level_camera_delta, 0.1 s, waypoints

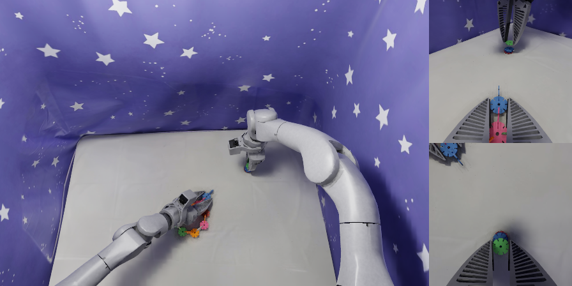R 143 1235 565, -1 100 0, -15 0 99, 29. L -30 1261 438, 53 64 55, 72 0 -70, 31. Camera 1281, 0 88 47, 100 0 0

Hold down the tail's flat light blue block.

R503501500500499499498 L500500500500500500497
